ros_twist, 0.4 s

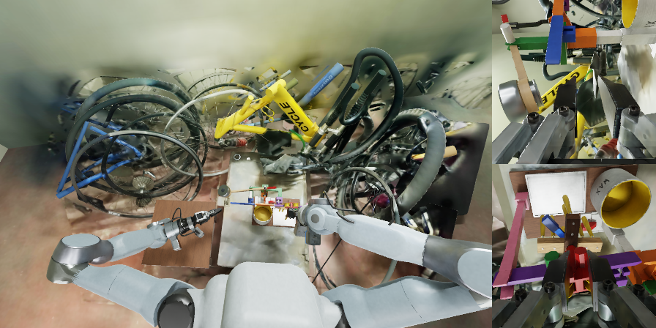R 348 -136 228, 33 16 -93, -3 99 16, 16. L 357 179 173, 44 -90 2, 3 0 -100, 19. Camera 79 34 1187, 46 3 -89, 5 -100 -1

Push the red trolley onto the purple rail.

right_twist: {linear: {x: -0.021, y: -0.013, z: 0.063}, angular: {x: -0.02, y: 0.02, z: 0.00}}
right_gripper: {position: 0.018}
left_twist: {linear: {x: 0.000, y: 0.000, z: 0.000}, angular: {x: 0.00, y: 0.00, z: 0.00}}
left_gripper: {position: 0.019}
